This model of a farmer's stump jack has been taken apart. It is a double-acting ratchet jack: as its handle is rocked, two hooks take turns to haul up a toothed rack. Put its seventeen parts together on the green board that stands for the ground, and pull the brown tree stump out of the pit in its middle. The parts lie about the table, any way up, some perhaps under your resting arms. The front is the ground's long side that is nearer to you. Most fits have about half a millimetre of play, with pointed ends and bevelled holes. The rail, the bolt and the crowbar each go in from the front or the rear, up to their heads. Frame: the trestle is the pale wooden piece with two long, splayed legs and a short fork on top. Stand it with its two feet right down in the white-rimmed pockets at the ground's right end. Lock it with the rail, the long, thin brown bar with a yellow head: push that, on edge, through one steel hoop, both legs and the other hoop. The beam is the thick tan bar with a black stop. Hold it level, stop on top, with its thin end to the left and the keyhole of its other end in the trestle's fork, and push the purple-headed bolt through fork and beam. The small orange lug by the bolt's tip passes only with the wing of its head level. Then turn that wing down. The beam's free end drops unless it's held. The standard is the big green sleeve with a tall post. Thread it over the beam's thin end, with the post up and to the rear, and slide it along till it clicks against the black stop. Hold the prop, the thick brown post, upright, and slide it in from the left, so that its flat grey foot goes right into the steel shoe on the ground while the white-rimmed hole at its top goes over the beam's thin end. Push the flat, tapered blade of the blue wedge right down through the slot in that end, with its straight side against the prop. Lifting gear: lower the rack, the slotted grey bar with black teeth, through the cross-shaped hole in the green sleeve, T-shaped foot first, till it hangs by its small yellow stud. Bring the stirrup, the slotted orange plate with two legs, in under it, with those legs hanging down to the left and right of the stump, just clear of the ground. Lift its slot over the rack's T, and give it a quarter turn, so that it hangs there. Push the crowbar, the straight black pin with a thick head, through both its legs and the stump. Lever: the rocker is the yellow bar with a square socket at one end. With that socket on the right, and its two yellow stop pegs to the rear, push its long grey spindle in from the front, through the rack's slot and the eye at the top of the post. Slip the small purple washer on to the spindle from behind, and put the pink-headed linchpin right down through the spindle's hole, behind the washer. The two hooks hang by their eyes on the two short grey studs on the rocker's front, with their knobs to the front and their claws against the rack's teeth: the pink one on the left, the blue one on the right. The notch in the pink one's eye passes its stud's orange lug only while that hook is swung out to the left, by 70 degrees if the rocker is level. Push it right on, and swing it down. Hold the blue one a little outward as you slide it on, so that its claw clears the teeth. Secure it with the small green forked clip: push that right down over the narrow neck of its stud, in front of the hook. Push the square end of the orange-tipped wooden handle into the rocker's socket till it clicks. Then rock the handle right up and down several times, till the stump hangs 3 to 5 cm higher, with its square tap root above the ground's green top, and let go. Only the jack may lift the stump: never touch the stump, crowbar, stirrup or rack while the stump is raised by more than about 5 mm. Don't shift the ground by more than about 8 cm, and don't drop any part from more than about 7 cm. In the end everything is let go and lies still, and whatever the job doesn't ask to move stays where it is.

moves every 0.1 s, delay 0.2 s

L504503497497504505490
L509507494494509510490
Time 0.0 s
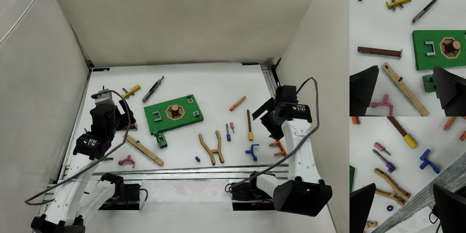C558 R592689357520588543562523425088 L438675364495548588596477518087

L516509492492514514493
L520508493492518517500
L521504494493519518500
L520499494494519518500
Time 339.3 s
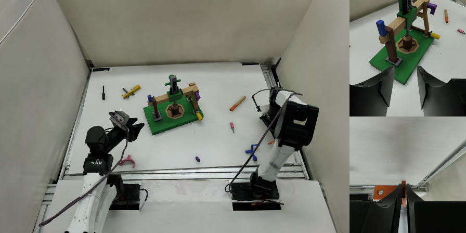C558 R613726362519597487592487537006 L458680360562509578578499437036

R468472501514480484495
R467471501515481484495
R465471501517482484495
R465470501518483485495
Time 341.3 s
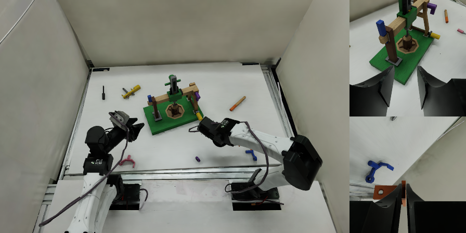C558 R562705356537573557526433569006 L458680360562509578578499437036

R469474510518492497495
R469474509518491497495
R467474510519491498495
R465474511519491499495
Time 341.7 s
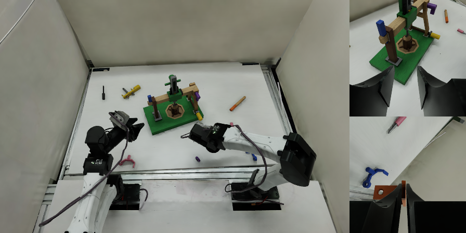C558 R554702356533566567515426566006 L458680360562509578578499437036

R462474512520491500495
R461474512520491501495
R458474512520490502495
R456473512520490503495
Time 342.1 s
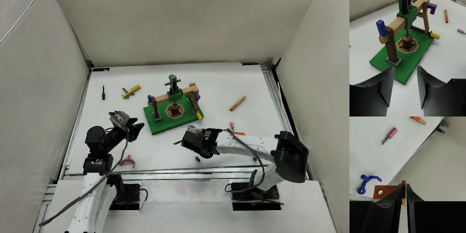C558 R544700357528559576506420559006 L458680360562509578578499437036

R454473513520490503495
R453472513520490503495
R451473513521490504495
R450472513521490505495
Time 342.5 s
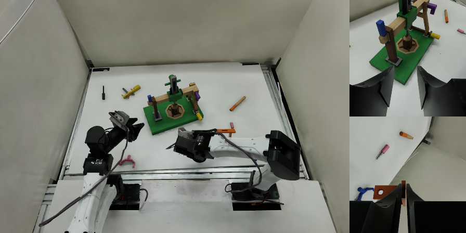C558 R533698358519550584501414551006 L458680360562509578578499437036

R448471513521490506495
R446470513521490507495
R445472515521491508495
R443473517522491509495
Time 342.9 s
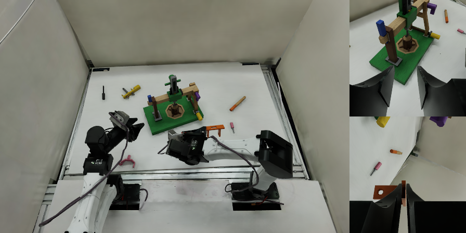C558 R521696361509541591496409541006 L458680360562509578578499437036

R444476518522492510495
R449483521521493509495
R455490523519494508495
R461493524517495508495
